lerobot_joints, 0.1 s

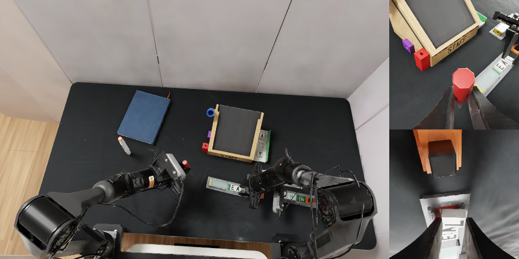R joints 14 102 -34 48 34 74, 204 -153 27, -9 44 -90, -97 18 18, 21. L joints -31 87 -22 47 -34 -36, 241 57 142, 42 -73 -54, -80 -58 16, 14. Camera -15 18 1012, 41 2 -91, 5 -100 1
{"right_j1.pos": 14.4, "right_j2.pos": 102.2, "right_j3.pos": -33.9, "right_j4.pos": 48.4, "right_j5.pos": 34.0, "right_j6.pos": 74.5, "right_grip.pos": 21, "left_j1.pos": -31.1, "left_j2.pos": 87.3, "left_j3.pos": -21.9, "left_j4.pos": 47.4, "left_j5.pos": -34.1, "left_j6.pos": -35.7, "left_grip.pos": 14}

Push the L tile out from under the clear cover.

{"right_j1.pos": 14.2, "right_j2.pos": 102.6, "right_j3.pos": -35.0, "right_j4.pos": 48.6, "right_j5.pos": 33.5, "right_j6.pos": 74.1, "right_grip.pos": 15, "left_j1.pos": -31.1, "left_j2.pos": 87.3, "left_j3.pos": -21.9, "left_j4.pos": 47.4, "left_j5.pos": -34.1, "left_j6.pos": -35.7, "left_grip.pos": 0}
